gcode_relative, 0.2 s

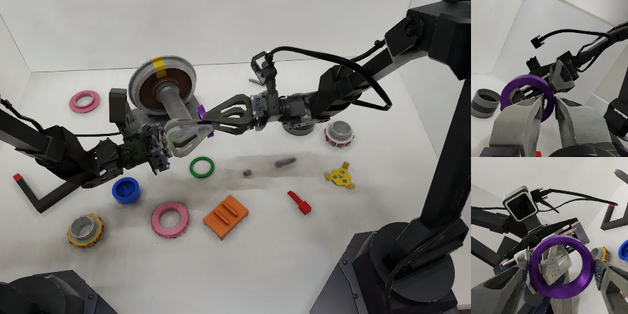R 286 -13 244, 0 100 0, 49 0 -87, 61. L 263 -2 254, 20 -97 12, -86 -11 51, 12. Camera -119 -3 715, 56 -8 -83, -15 -99 -1

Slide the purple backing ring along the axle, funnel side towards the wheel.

T1 G91 G1 X0.7 Y-1.3 Z-0.5 A-0.1 B-0.1 C-0.3 S20.4
T2 G91 G1 X-1.0 Y-1.4 Z-0.2 A0.0 B0.2 C-0.3 S0.0
